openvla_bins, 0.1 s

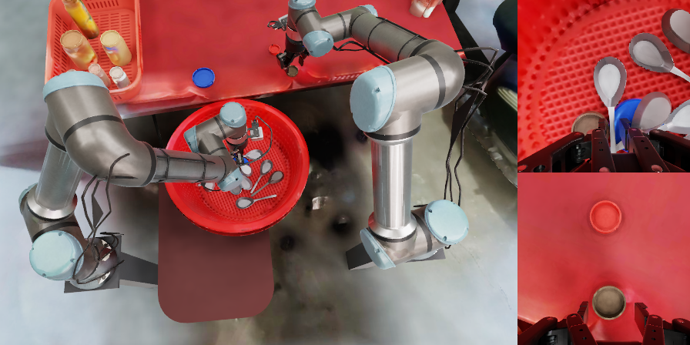R 127 -386 1286, 2 35 94, 87 -47 16, 58. L -73 -65 1319, 0 35 94, 14 93 -34, 21. Camera 1116, -1 -34 -94

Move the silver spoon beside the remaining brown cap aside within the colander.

128 128 128 128 128 128 170 128 128 128 128 128 128 61
